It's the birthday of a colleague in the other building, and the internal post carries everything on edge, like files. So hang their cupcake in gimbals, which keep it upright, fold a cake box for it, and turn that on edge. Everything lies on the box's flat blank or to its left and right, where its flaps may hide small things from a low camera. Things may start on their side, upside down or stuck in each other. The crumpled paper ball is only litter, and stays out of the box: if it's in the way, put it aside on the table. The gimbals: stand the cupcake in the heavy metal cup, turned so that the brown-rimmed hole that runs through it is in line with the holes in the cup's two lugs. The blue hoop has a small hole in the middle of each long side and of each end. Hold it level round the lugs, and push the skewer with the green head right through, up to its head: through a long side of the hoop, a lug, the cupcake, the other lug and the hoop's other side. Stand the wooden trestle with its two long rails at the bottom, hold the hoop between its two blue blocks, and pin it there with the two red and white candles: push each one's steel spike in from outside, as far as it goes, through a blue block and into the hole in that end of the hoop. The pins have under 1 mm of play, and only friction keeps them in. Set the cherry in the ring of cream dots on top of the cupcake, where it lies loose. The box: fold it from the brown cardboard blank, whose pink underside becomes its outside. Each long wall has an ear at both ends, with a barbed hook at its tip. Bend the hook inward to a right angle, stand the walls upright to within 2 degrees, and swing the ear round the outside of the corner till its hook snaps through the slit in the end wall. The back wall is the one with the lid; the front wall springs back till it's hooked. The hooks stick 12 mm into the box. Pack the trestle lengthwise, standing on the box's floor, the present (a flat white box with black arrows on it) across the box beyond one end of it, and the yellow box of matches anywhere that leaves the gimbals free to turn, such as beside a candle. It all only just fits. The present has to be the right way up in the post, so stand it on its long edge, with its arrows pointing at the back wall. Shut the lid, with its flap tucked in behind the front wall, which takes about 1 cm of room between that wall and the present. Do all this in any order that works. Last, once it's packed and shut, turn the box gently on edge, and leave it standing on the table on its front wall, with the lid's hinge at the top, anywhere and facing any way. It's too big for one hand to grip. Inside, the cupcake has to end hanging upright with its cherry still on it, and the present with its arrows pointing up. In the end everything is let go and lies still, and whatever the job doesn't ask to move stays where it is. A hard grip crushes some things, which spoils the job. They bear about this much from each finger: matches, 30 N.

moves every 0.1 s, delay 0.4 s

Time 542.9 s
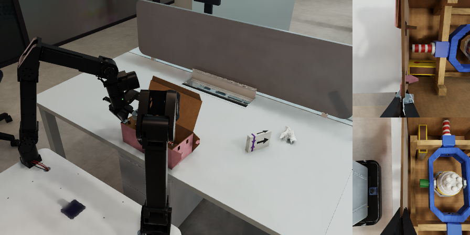C535 R474691481456582538564499576002 L450691509512598514577500436005

R498500499500499500516 L497501496497500502519
R499491507504500501510 L491505491495500504500
R499491507504500501506 L493490490496504503500
R498491507504499502500 L497474491497507501500
R502482503504499502500 L501477491499514497500
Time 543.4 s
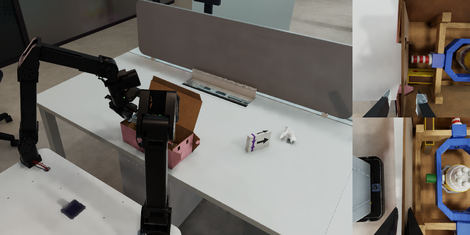C535 R474694479457584534564502576013 L453690512515597518577500436030

R506474498504499502500 L503491490500519496500
R508468494504498502500 L505502488500522496500
R507467493504497502500 L507502488500523495500
R504477495502505503500 L508500489500523494500
R502486497500513503500 L508500489500523494500
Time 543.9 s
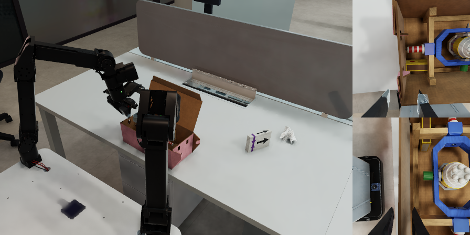C535 R476692479458584535566501575021 L452683509518597514570498429031

R503491499498519503505 L508500489500523493500
R504492501498521503505 L508500489500522493500
R504492502499522503505 L509500489500522493500
R504492502499522503500 L509500489501523493500
R504491503499522502500 L508499489501523493495
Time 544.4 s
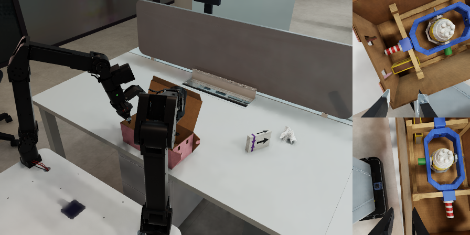C535 R481685475462585537574504568022 L455684504529595507542494410032

R505491502499521502500 L508499489500523493495
R505492501499521503500 L508500489500523494500
R505492501499522503500 L507500488500523493500
R504492501498522503506 L507501488500523493500
R504493501498521503506 L507501488500523494500
